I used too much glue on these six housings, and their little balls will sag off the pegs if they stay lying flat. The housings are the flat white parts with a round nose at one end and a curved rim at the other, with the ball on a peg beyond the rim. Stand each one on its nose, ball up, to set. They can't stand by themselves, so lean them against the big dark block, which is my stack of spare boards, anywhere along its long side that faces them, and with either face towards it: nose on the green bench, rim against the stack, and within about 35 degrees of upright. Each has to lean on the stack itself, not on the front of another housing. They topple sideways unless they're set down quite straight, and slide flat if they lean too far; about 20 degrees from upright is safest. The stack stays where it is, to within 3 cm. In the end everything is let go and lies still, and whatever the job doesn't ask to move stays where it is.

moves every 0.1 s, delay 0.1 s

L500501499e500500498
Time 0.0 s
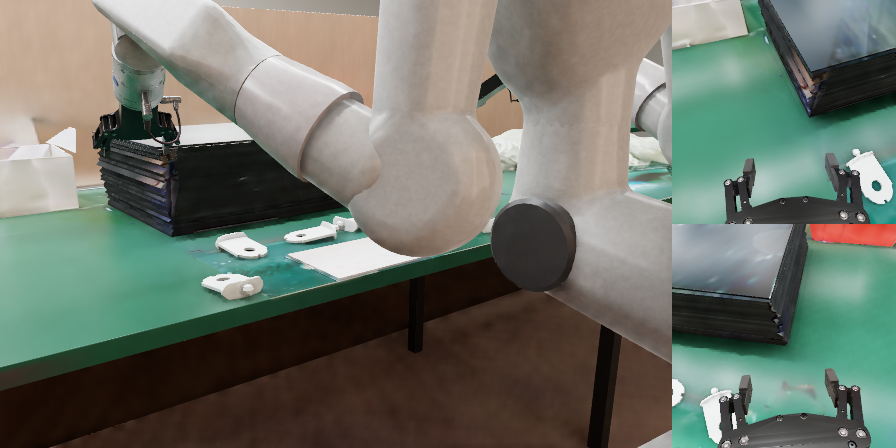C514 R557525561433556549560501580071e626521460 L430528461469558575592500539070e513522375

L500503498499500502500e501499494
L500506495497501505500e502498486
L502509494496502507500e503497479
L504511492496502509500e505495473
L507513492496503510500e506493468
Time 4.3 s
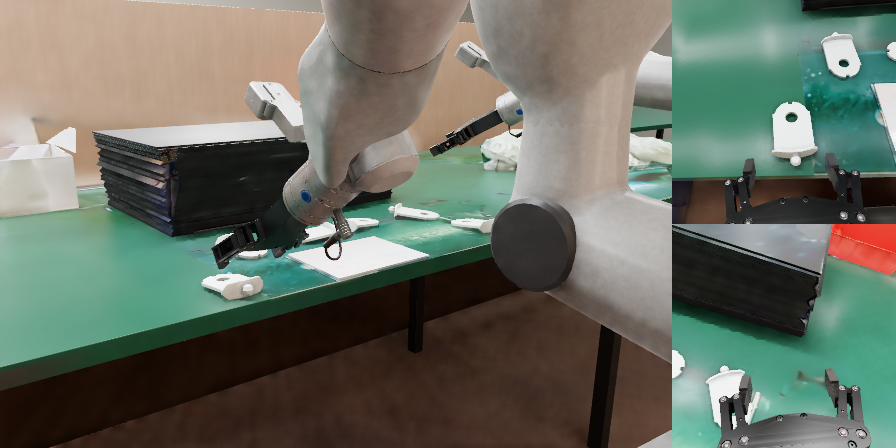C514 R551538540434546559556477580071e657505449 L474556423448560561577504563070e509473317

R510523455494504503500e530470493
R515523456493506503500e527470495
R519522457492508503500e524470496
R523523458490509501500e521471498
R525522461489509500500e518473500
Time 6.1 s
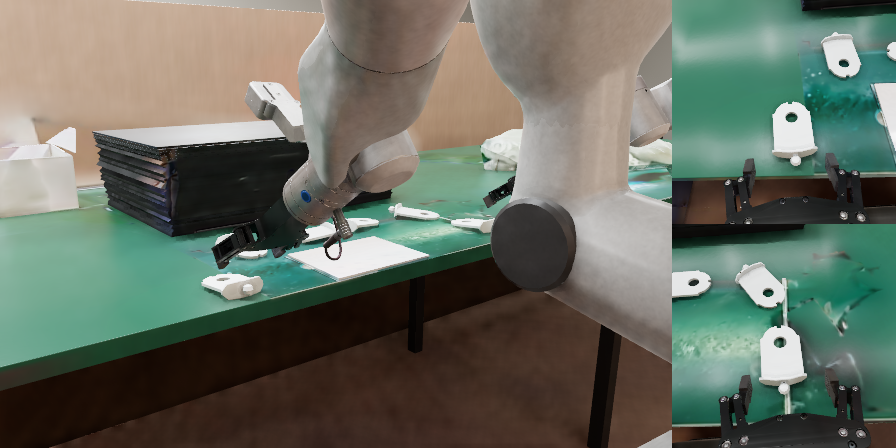C514 R571557505450559563578499563071e675483447 L473556424448560561578504563070e509474317

R492512507497500498500 L494508514498500498500
R490510508497500498500 L493510513498500497500
R490509509497500498500 L492511511498499497500
R490510508497500498500 L492511511498500497500
R491509509497499498500 L492511511498500497500
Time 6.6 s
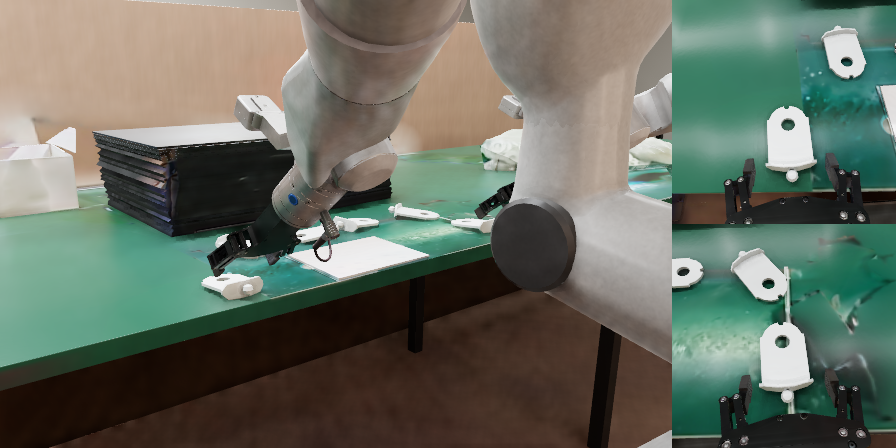C514 R568563508453566559578499563071e671489449 L470561429451565557577503563070e508482321

R491509509497499498500 L492511511498500497500
R492508509497500498500 L493510510499500497500
R492508509497500498500 L493509509499500497500
R494506507 L495509507498500497500
R495505506498499499500 L495508507498500497500
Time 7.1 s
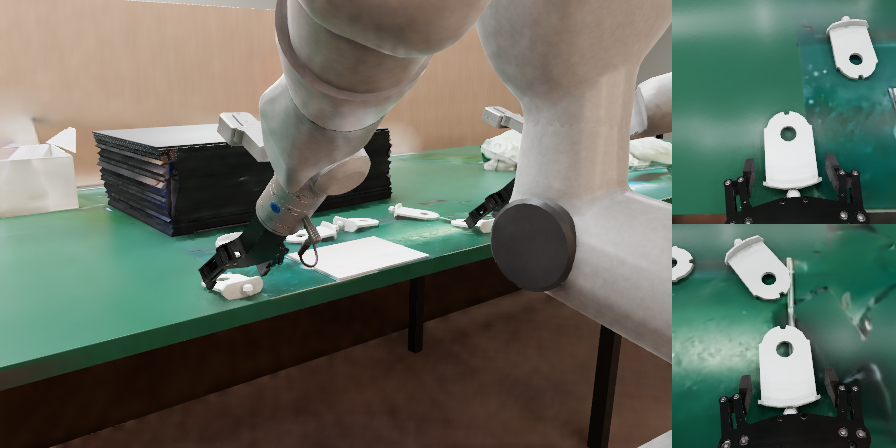C514 R565567512455570555577499564071e667495451 L467566433455570555578501563070e506488325

R496505503 L496506506
R496503505 L496504505
R497502503 L498504503
R497502502 L499504503
R498502501 L500503502
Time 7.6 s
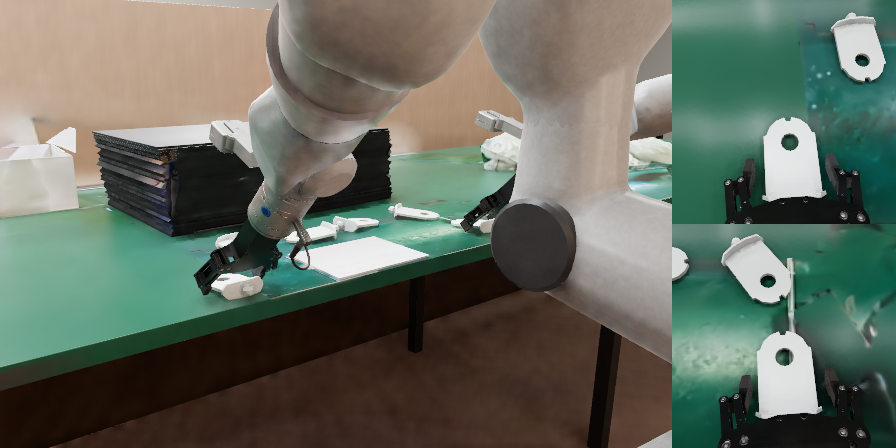C514 R564569513455572554577500564071e666497452 L466568435456571554578500563070e505490327

R498501500
R498501500499500500460 L500501501499500500460
R499500500500500500460 L500501501499500500460
R499500501500500500460 L500500501500499500460
R499500500500500500460 L500500500500500500460
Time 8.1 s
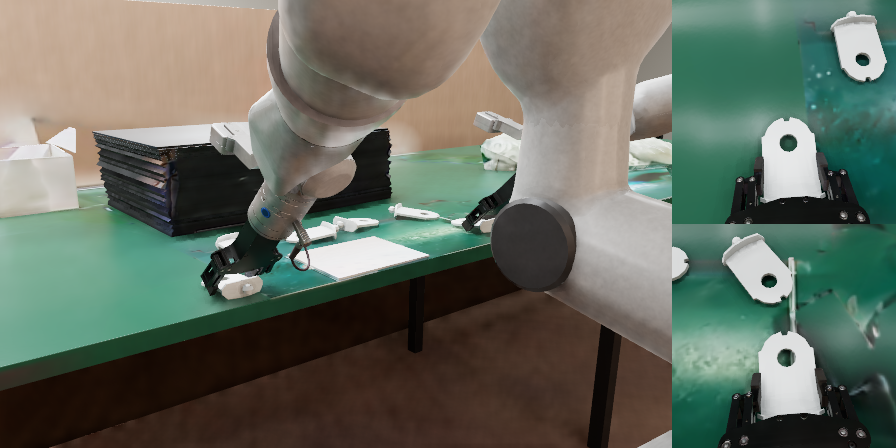C514 R564569513455572553577500564051e666497452 L466569436456572554577500563052e505491327

R500500500500500500460 L500500500500500500460
R500500500500500500460 L500500499500500500460
R500492500 L500492499
R500484500 L500484499
R500477501 L500477501
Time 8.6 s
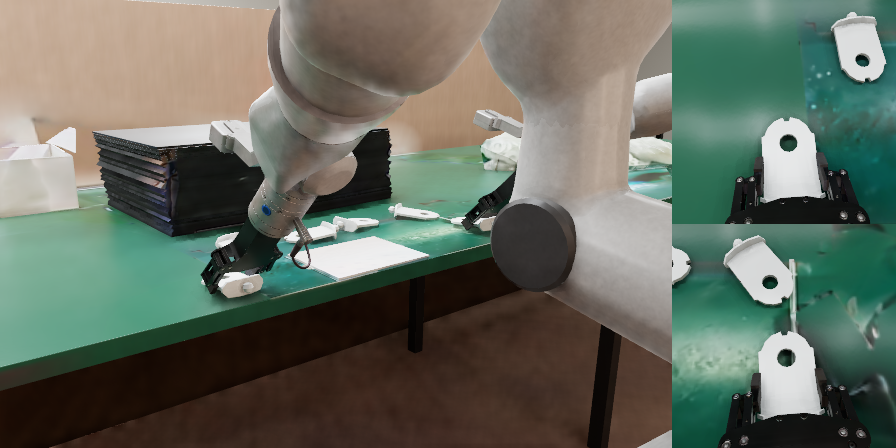C514 R563567513455572553577500564051e666497452 L466567435456572554577500564052e505491327

R501476500 L500475501
R501485500 L500484501
R501495500 L500494500
hold
hold
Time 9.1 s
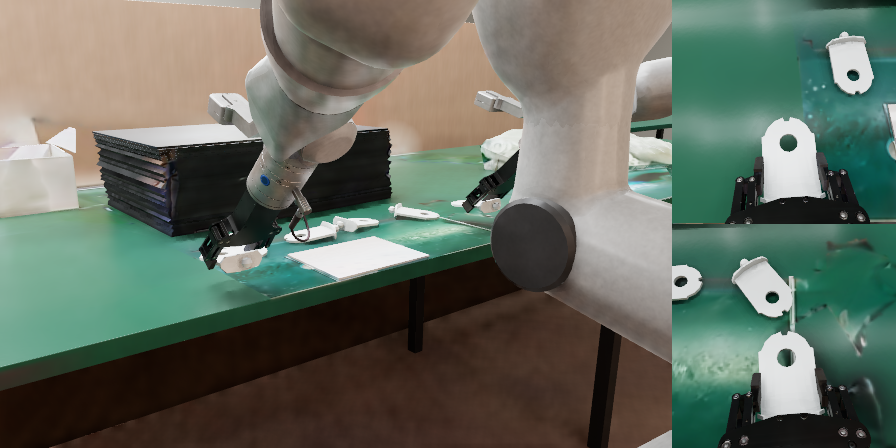C514 R563560513455572553577500564051e667495453 L466560435456572554577500563052e504488325

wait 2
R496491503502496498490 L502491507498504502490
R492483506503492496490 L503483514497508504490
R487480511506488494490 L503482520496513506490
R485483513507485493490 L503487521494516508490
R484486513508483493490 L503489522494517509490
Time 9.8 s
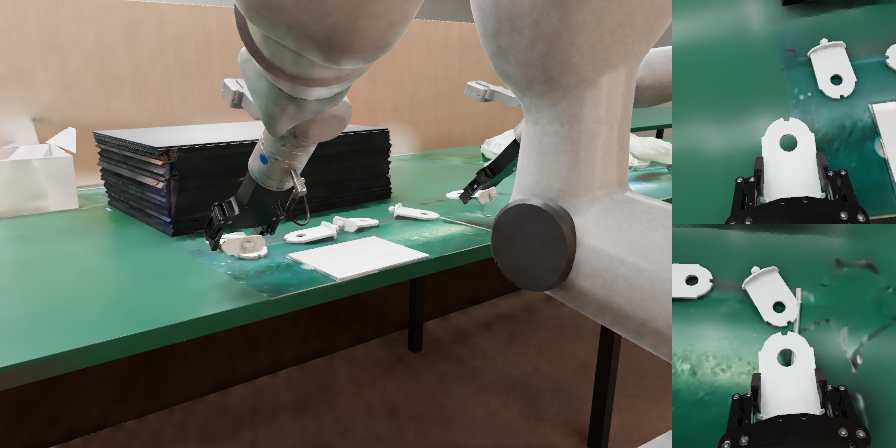C514 R561556515454573551568492573049e667495459 L467555440459573555585509552052e498488327

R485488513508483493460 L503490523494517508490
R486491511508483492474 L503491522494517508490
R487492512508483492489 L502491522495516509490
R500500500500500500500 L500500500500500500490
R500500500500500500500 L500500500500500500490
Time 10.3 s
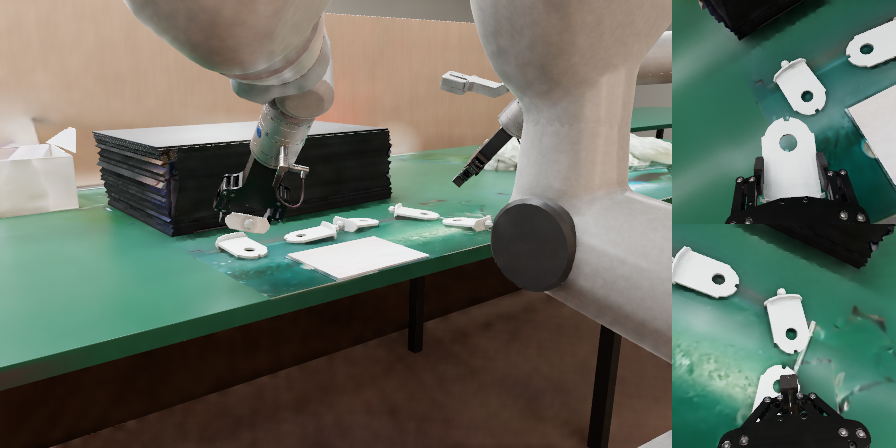C514 R555551520450573546545476586000e666492475 L468551450464573558593524527051e487488334

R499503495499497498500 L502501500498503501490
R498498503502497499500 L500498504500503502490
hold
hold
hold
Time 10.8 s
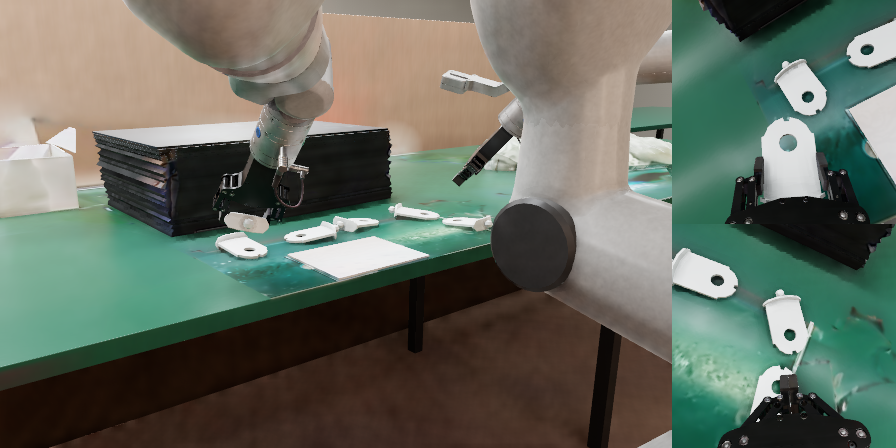C514 R555551519450573546544476587000e666491474 L468551450464573558593525526051e487487334

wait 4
R507501494498502500540
R514501489496504501540
R516504487494507501540
R517508488493509500540
R513508490493509501530
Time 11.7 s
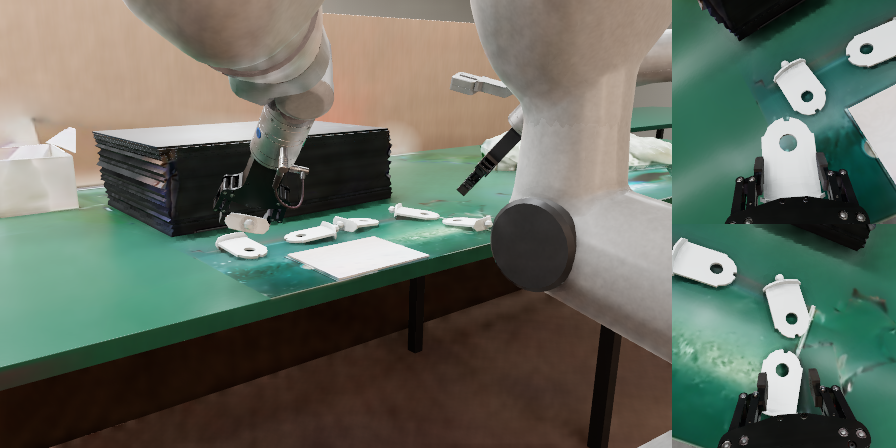C514 R560553515453576544551482584052e668490470 L469551450464573558593525526051e487487334

R511508491493509501518
R509507493493509502506
R507506495493509502500
R505506497493509501500
R504506498493509501500
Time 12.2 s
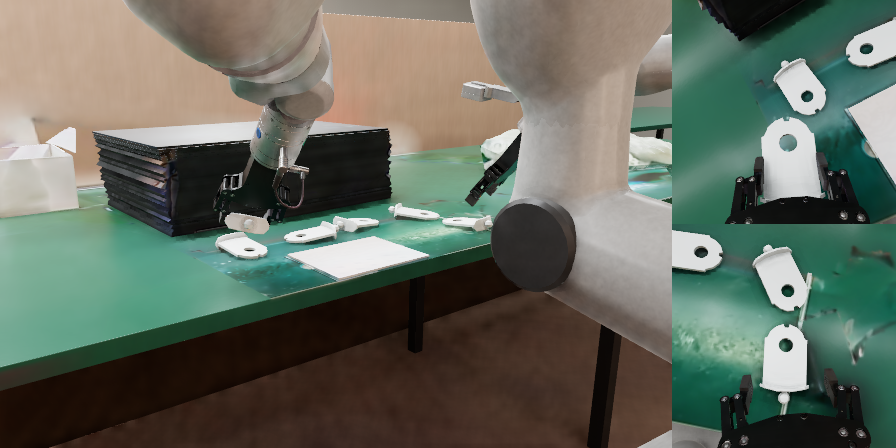C514 R564557512457580542562493578070e669492462 L469551450464573558593525526051e487487334

R501503501496506501500
R500503502497504501500
R500504501497505501500
R501503502498504501500
R499503502e499501504
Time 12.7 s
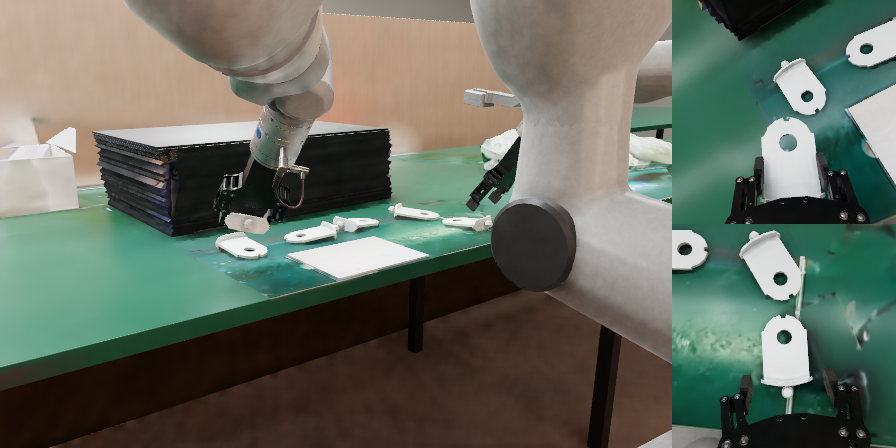C514 R565559511460583539570500572070e666496458 L469551450464573558593525526052e487487334

R498505503e499500507
R499504503
R499501502
hold
hold
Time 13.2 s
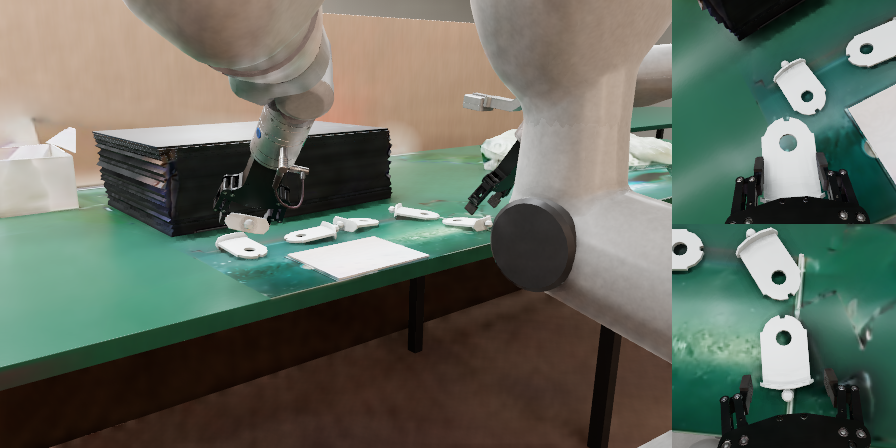C514 R565561512460583539570500571070e666497459 L469551450464573558593525526052e487487334

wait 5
R497505503
R494511505
R492513506
R492512506
R493510506
R494508505
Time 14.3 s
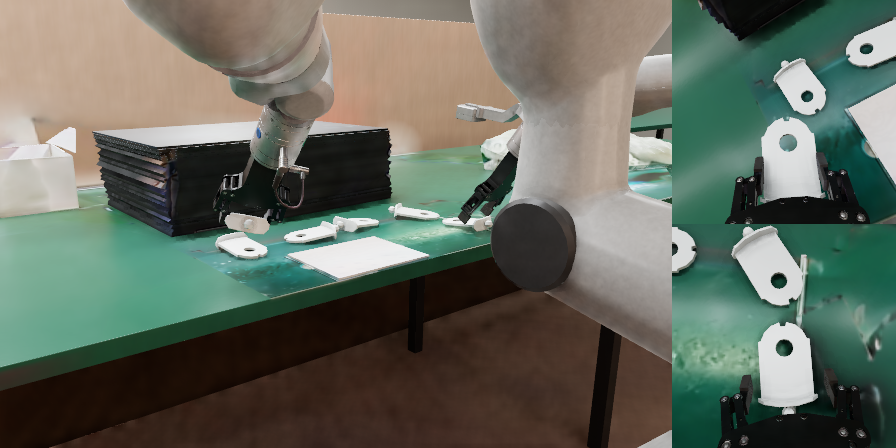C514 R562567515460583540570500571070e663500461 L469551450464573558593525526052e487487334

R495506503
R496505502
R497504502
R498503502
R498501501
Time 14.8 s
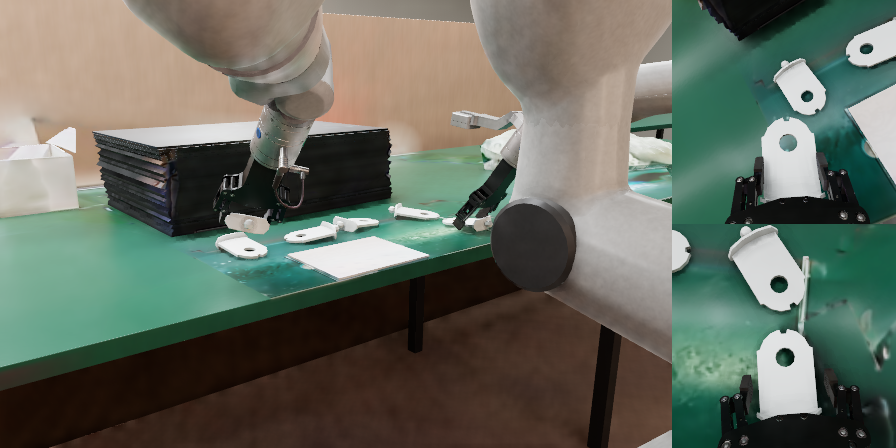C514 R561569516460583540570500571070e661501462 L469551450464573558593525526052e487487334

hold
R499500499500501500460
R500501499500501500460
R500500499500500500460
R500500500500500500460
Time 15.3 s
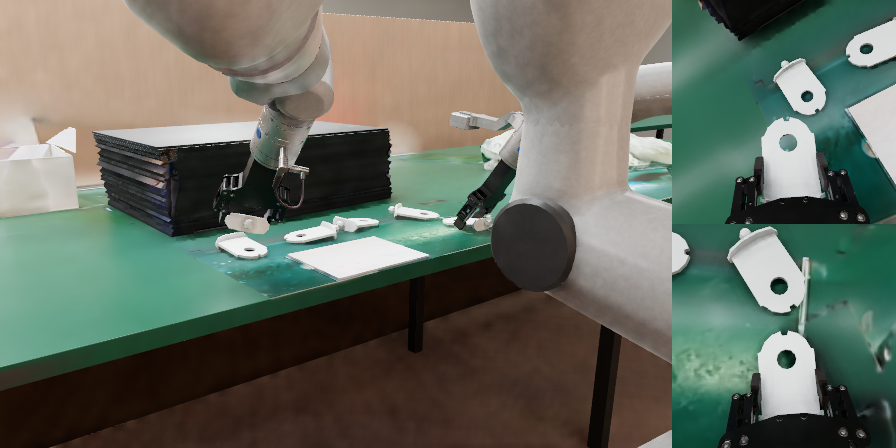C514 R560569516460583540571500571051e660502462 L469551450464573558593525526052e487487334

R500500500500500500460
R500500500500500500460
R500492500
R500484500
R500478500
